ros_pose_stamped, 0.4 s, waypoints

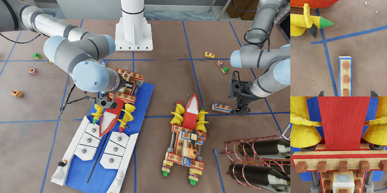R 468 -53 156, -46 18 -87, -34 -94 -1, 32. L 569 506 74, 0 0 -100, -97 22 0, 87. Camera 795 8 705, -42 7 -91, 6 100 5
right_pose: {position: {x: 0.4676, y: -0.0530, z: 0.1561}, orientation: {x: -0.952, y: 0.168, z: 0.251, w: 0.048}}
right_gripper: {position: 0.0321}
left_pose: {position: {x: 0.5695, y: 0.5059, z: 0.0735}, orientation: {x: 0.623, y: -0.782, z: -0.001, w: 0.002}}
left_gripper: {position: 0.0869}

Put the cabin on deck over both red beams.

right_pose: {position: {x: 0.4673, y: -0.0544, z: 0.1498}, orientation: {x: -0.952, y: 0.167, z: 0.251, w: 0.051}}
right_gripper: {position: 0.0002}
left_gripper: {position: 0.0876}
